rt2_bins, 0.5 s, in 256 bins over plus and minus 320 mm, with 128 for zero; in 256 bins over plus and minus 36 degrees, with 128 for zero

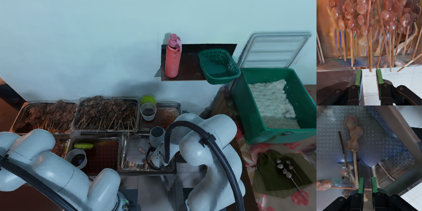R 300 -10 87, -3 -1 -100, -70 -72 3, 16. L 256 841 161, -4 -1 -100, 0 -100 1, 28. Camera -89 -6 1277, 56 -1 -83, -2 -100 0

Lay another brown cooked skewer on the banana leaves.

0 128 129 125 128 128 128 210 128 128 128 128 128 128 175
